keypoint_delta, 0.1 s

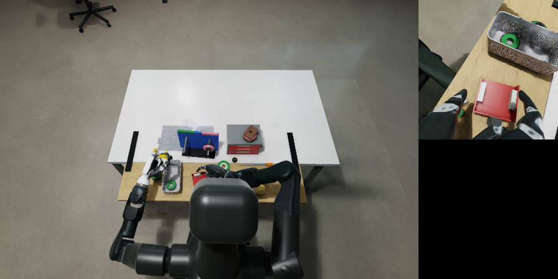R -57 1170 500, -62 76 -20, -41 -10 91, 73, tips 8 78 177, 7 166 188, -5 90 119, -23 94 124, -42 95 121. L -207 1010 535, 97 -20 16, -22 -33 92, 29, tips -14 109 165, -14 164 173, 1 110 113, 22 112 112, 38 116 113. Camera 1257, -1 85 53, 100 1 0

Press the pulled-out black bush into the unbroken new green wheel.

R515492515533517497510513505t500499500i500501500l500500500 L500500500506509473493490527t500500500i500500500l500500500
